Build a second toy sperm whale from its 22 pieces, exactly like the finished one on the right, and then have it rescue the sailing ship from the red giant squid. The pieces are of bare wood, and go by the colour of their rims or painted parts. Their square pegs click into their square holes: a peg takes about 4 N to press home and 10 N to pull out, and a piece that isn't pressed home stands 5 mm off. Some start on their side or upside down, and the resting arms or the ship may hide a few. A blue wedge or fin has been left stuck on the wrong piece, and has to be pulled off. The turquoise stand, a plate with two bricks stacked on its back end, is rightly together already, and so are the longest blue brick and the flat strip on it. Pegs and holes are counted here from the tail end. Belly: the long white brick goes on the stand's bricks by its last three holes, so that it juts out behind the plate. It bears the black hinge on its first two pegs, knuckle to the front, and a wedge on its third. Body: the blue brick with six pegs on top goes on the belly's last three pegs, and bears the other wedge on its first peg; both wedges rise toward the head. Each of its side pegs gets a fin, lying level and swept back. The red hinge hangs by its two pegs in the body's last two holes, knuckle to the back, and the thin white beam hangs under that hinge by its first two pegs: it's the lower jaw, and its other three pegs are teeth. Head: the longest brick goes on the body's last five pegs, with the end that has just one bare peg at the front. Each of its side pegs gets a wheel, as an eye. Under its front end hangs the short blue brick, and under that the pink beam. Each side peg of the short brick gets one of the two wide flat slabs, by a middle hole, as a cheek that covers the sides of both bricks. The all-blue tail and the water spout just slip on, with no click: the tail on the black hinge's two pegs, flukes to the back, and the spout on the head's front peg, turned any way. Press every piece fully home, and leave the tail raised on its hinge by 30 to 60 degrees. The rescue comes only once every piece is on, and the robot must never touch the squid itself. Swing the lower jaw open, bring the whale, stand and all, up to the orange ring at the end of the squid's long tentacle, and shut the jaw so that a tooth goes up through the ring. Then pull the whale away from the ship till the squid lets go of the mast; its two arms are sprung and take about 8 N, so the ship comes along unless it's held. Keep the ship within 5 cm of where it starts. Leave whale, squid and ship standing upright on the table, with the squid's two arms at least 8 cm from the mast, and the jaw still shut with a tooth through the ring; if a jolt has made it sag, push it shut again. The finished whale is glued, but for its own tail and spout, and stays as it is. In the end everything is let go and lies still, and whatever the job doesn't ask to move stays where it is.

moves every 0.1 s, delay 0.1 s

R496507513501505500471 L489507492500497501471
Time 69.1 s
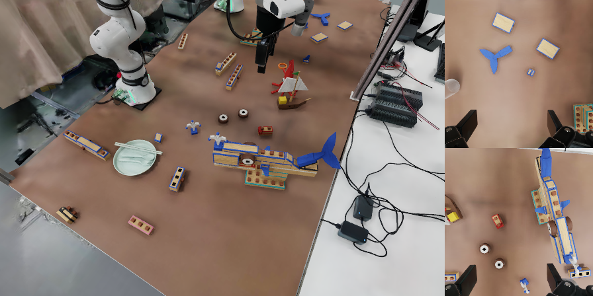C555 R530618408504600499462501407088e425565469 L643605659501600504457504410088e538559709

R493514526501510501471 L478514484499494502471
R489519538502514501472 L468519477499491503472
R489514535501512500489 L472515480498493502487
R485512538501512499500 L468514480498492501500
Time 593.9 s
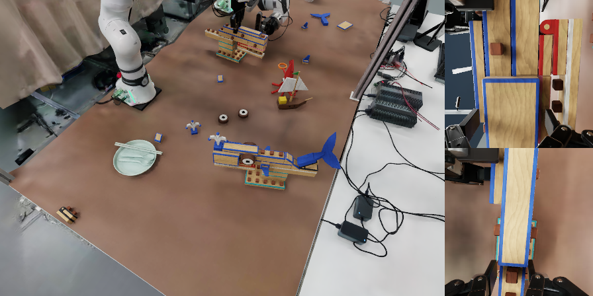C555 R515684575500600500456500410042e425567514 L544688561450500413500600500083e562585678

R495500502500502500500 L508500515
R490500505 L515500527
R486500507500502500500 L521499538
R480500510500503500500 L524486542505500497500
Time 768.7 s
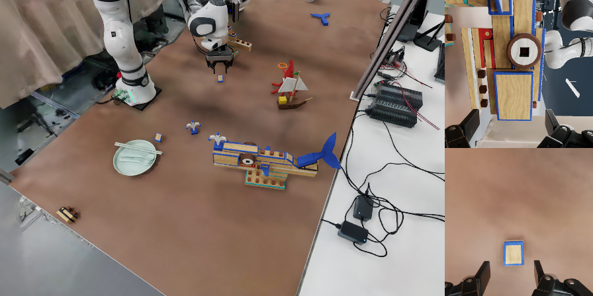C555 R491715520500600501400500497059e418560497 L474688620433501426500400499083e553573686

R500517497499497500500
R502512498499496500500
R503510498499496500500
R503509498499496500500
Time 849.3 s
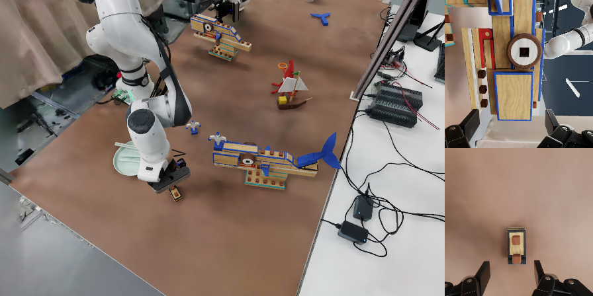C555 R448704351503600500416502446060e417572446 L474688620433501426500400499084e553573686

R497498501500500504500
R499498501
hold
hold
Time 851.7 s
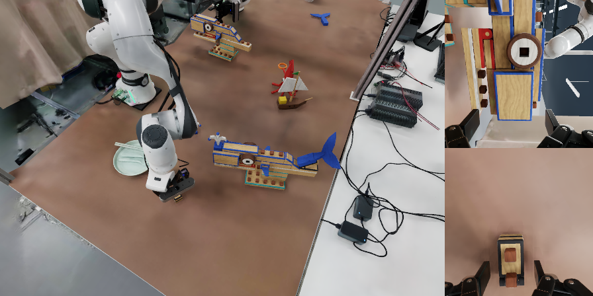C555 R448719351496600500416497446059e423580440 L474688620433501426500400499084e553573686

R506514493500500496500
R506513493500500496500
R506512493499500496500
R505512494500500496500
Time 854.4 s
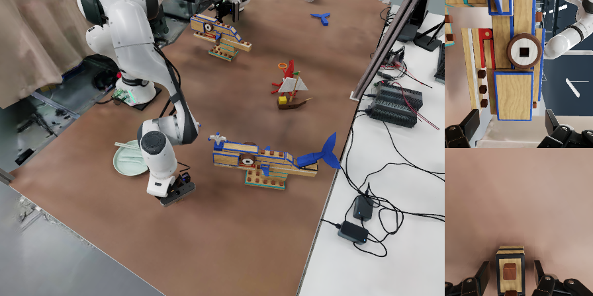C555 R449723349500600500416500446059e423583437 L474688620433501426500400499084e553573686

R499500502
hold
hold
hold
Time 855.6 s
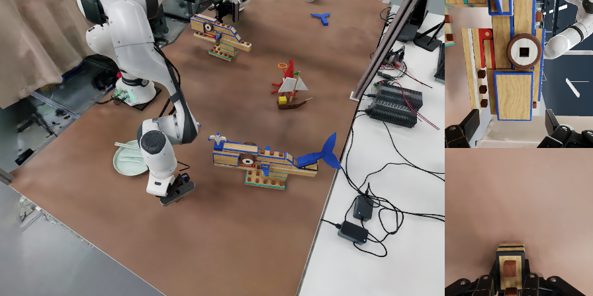C555 R449723349500600500416500446032e423582438 L474688620433501426500400499084e553573686

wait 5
R500477500
R500454500
R500433500
R500420500
R498417501
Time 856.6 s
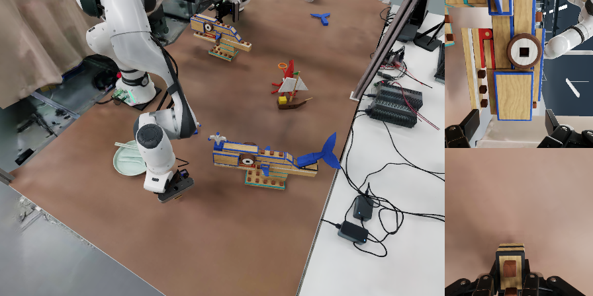C555 R450709349501600501416502446032e420576443 L474688620433501426500400499084e553573686

R496419501
R495423500498501502490
R496425499498501503490
R496426496498502503490
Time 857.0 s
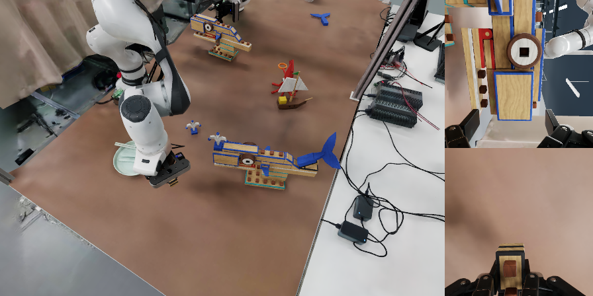C555 R450684351503600502417504445032e413567452 L474688620433501426500400499084e553573686

R497425494498502504490
R496447491498502504490
R496469490498502504490
R496489489498502505490
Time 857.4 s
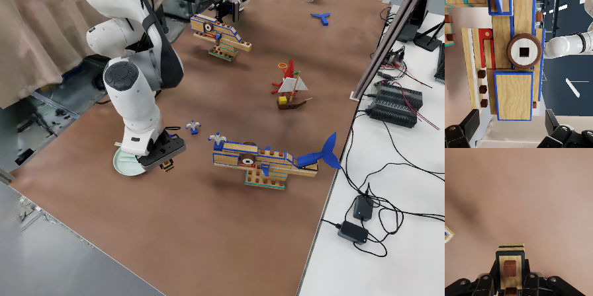C555 R450665352505600502417505444032e408563458 L474688620433501426500400499084e553573686

R496500488498503505490
R496502488498503505490
R496502487498502505490
R498502488498502504490
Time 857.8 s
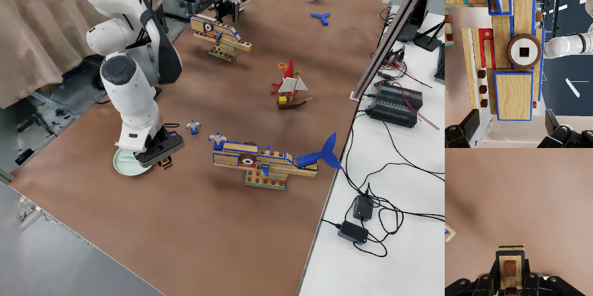C555 R449665352502600501416503445032e408563458 L474688620433501426500400499084e553573686

R500502489499501503490
R502502491
R502502494
R501501498
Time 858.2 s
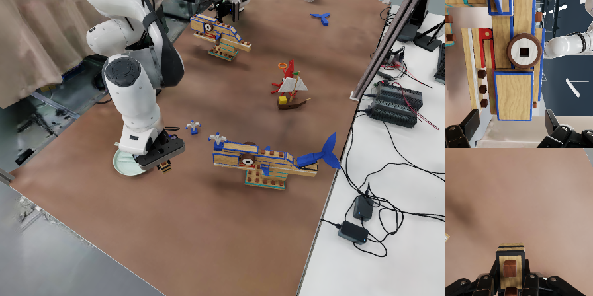C555 R449666349500600500416500446032e409563457 L474688620433501426500400499084e553573686

hold
R499498503
R499497503
R499498503
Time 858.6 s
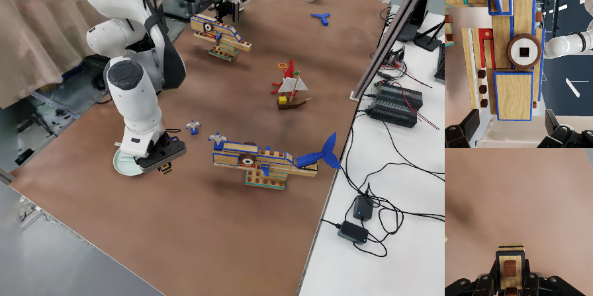C555 R449666348499600500416500446032e409564456 L474688620433501426500400499084e553573686

R499498502
R499498502
R499498502
R499498502
R499498502
R499498502
R499498502
R499499502
R500500502
R500501502
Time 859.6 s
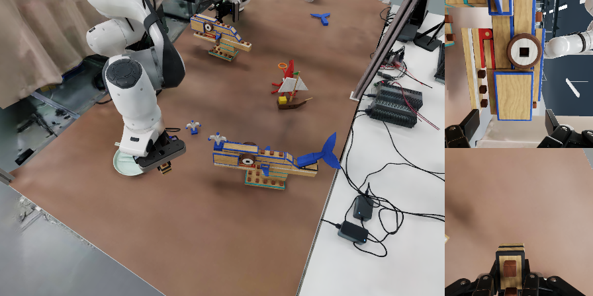C555 R449665348500600500416500446032e409564457 L474688620433501426500400499084e553573686

R500502502
R515490503497499498490e499497507
R556455510491497494490e496491521
R612404527483494486490e491483540
R602411526485495487490e491484537
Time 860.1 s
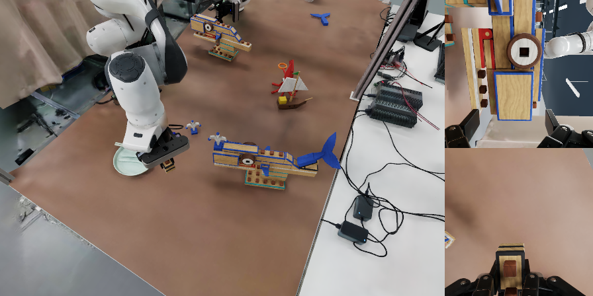C555 R466652352507599493418501443032e407561462 L474688620433501426500400499084e553573686

R634368555482492480490e482481549
R589405541487495485490e485488533
R613365573484492477490e475487540
R578403554489495483490e482492527
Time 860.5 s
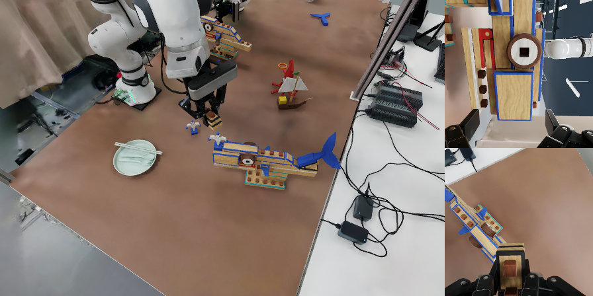C555 R499616371527594479423508436032e401557475 L474688620433501426500400499084e553573686

R597359597488492473490e470492534
R566398573492494480490e477495522
R570362611493491472490e465496526
R544403579496494480490e474498516
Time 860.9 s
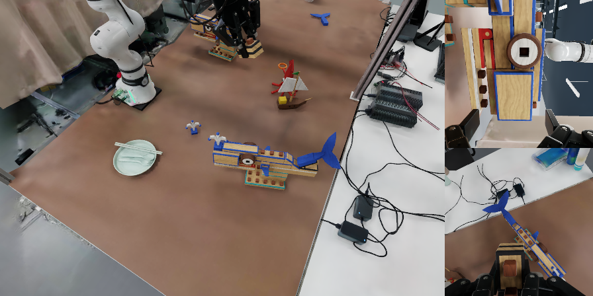C555 R519584396548584475431518430032e393555483 L474688620433501426500400499084e553573686

R539380605497492474490e466500515
R523419571499495482490e477500508
R517411582500493480490e474502506
R510428566501494483490e480502503
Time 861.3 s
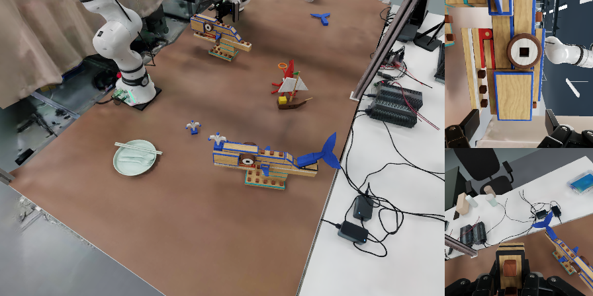C555 R526553425567571477442530424032e383555488 L474688620433501426500400499084e553573686

R509451543501496488490e489501500
R508475520501498493490
R509493502501500497490
R511500495
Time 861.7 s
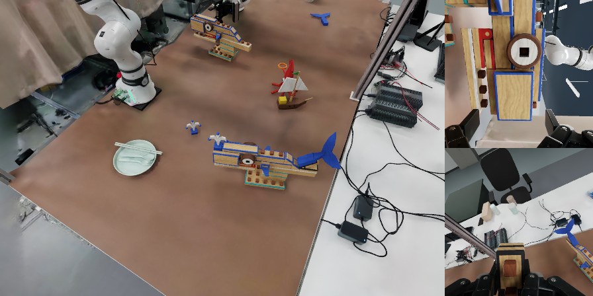C555 R525540437574565480448535422032e378555489 L474688620433501426500400499084e553573686

R512501494
R512501494
R512501494
R510501496
R507499498
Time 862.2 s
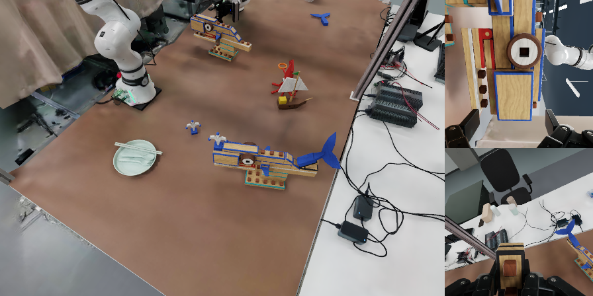C555 R527541436574564480448536423032e379555489 L474688620433501426500400499084e553573686

R504497499
R501495500
R499496500
R499498500
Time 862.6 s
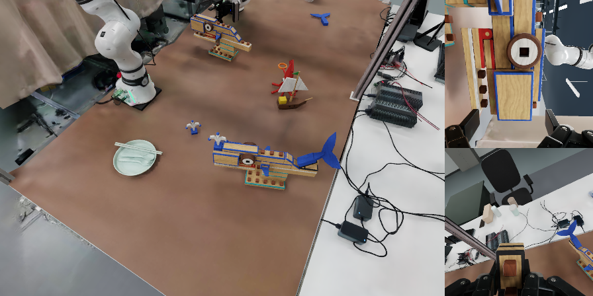C555 R528540436575564480448537423032e380555488 L474688620433501426500400499084e553573686

hold
hold
R499502500
R499502500
hold
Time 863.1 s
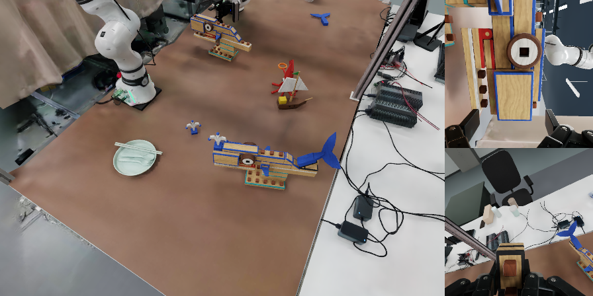C555 R528540436575564480448536423032e380555488 L474688620433501426500400499084e553573686

hold
hold
R509510509502499502490e504500499
R534539534505497506490e518498496
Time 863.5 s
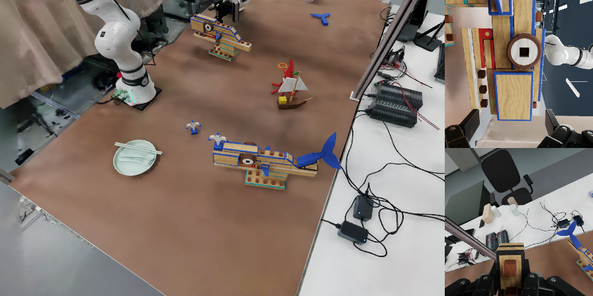C555 R528541436574564481448536423032e382555488 L474688620433501426500400499084e553573686

R566583576510493513490e539498493
R561575568509494512490e536498494
R575614605511492518490e553500497
R550582574507495512490e538501500
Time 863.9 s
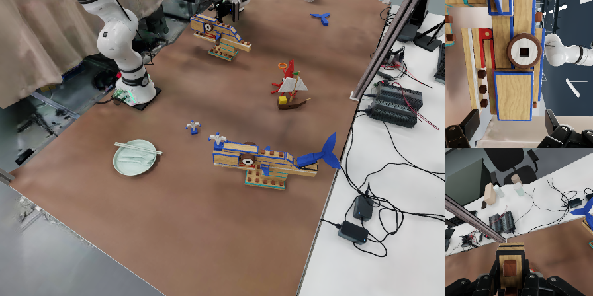C555 R548567461563577494448536423032e393555487 L474688620433501426500400499084e553573686

R552621618509493519490e552505506
R532588587506495513490e535504506
R525633636507492521490e551509516
R513597598505495515490e535507513
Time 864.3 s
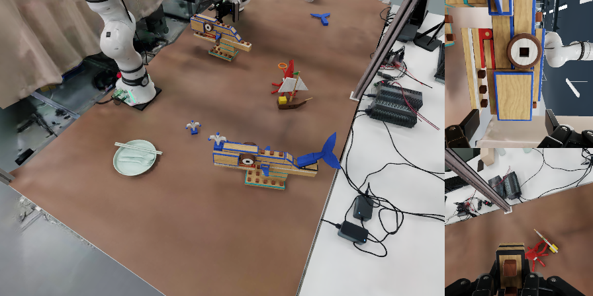C555 R558596490550587502447533422032e406556489 L474688620433501426500400499084e553573686

R496639639504493522490e549514525
R493600595502496516490e534511519
R469636629500494522490e543519534
R473598592499496515490e529514527
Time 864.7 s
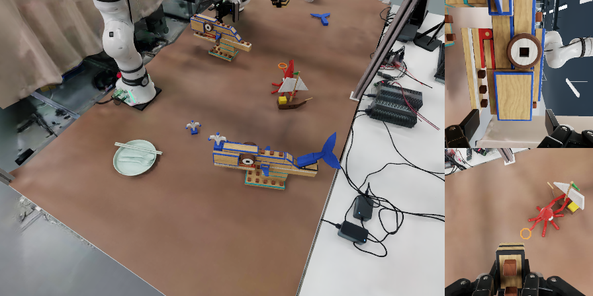C555 R554637533526596508445521419032e420561498 L474688620433501426500400499084e553573686

R448623611497495519490e533521538
R461584570497497512490e520514526
R442599578496496515490e521519533
R435596572495497515490e518520534
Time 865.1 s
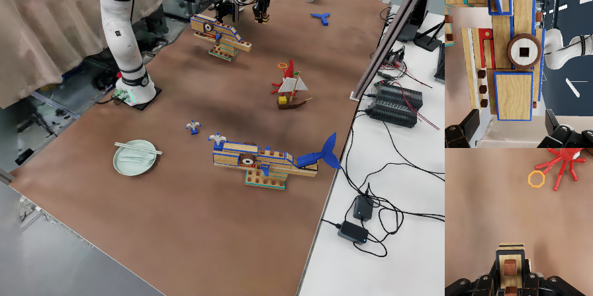C555 R542664559511599504446509416032e429567507 L474688620433501426500400499084e553573686

R448570551496498511490e511514524
R458552536497498508490e507510518
R480524513499499503490e501503506
R492506500
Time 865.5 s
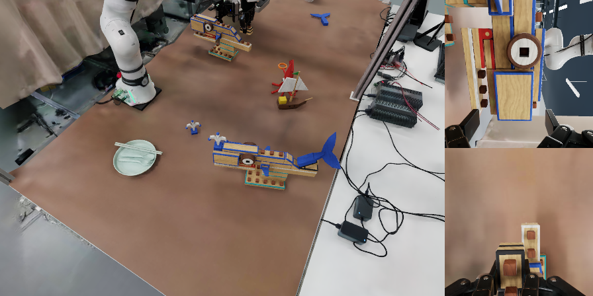C555 R527685574499600499449499414032e433572515 L474688620433501426500400499084e553573686

R498498495
R498496495
R498496495
R498497495
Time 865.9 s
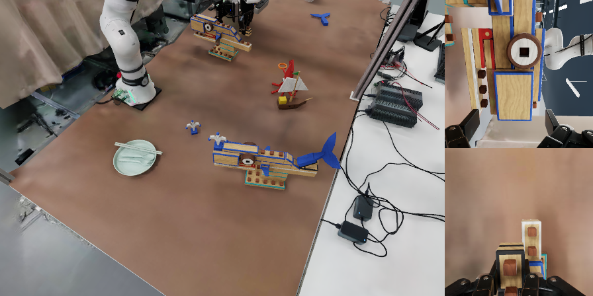C555 R527686574499600499448499414032e433572516 L474688620433501426500400499084e553573686

R496497496
R495498497
R494499498
R494499500
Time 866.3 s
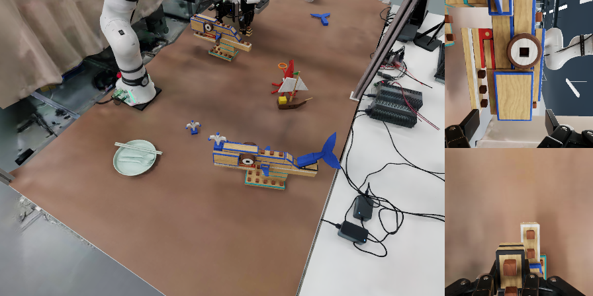C555 R527685573500600500448500415032e432571515 L474688620433501426500400499084e553573686

R496500501
hold
hold
R502501501
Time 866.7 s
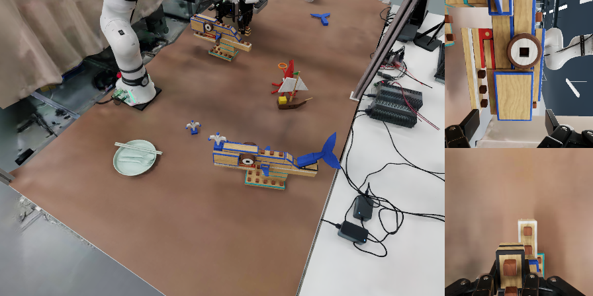C555 R526685573500600500448500415032e432570514 L474688620433501426500400499084e553573686

R502501500
R502501501
R502501501
R501501501
R501501501
R501501501
R501501501
R502501501
R502501501
R502501501
R502501501
R502501501
R506500491
R510499480
R512500473
R512501471
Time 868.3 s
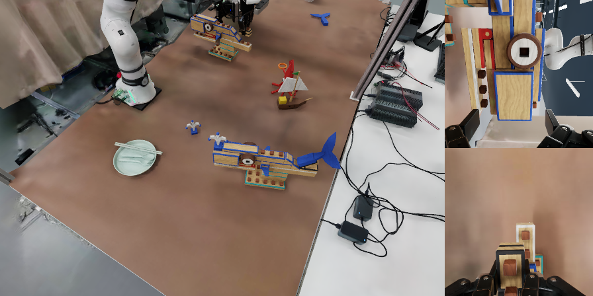C555 R528685568500600500448500414032e432570513 L474688620433501426500400499084e553573686

R508501477
R502504487
R497508495
R494511500
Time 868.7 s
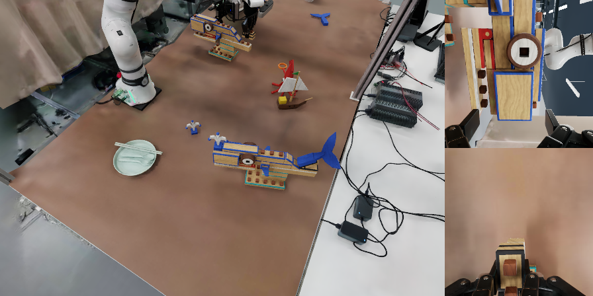C555 R531685564500600500448500414032e433570512 L474688620433501426500400499084e553573686

R493513501
R494511502
R493510503
R492509504
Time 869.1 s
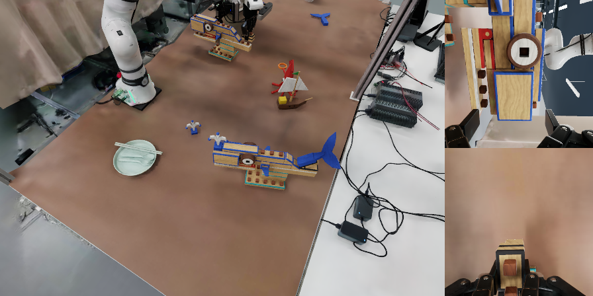C555 R530688563500600500448500414032e434571512 L474688620433501426500400499084e553573686

R492507504
R492507505
R491508505
R492507504
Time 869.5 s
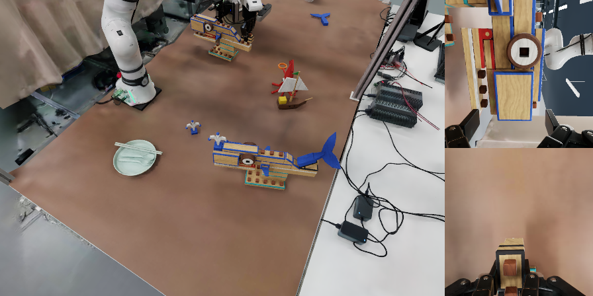C555 R529690564500600500449500414032e434571512 L474688620433501426500400499084e553573686

R493506503
R494504503
R495503502
R496502502
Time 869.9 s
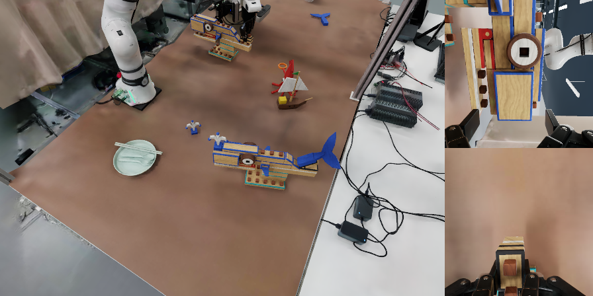C555 R528691565500600500449500414032e434571512 L474688620433501426500400499084e553573686

R497501501
hold
hold
hold
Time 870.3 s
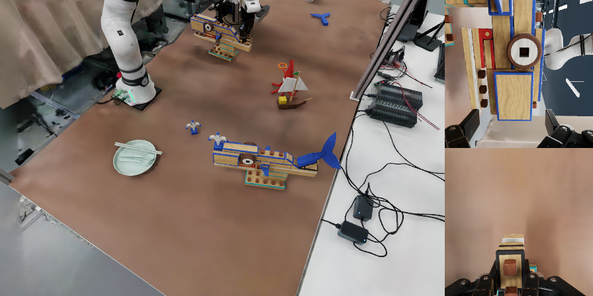C555 R527691565500600500448500414032e433571513 L474688620433501426500400499084e553573686

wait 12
R499502500
R499505500500501501490
R499508500
R500507500
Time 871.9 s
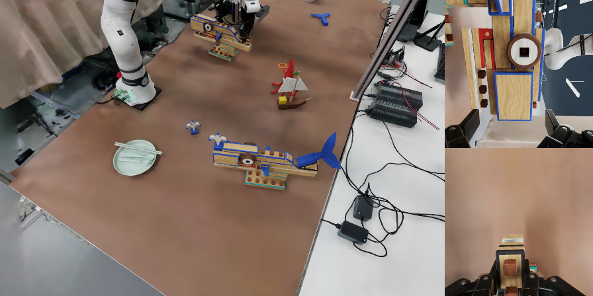C555 R527691565499600500448500415032e433571513 L474688620433501426500400499084e553573686

R501506500
R502505501
R502505501
R502505501
R502505501
R502505501
R502504501
R502504501
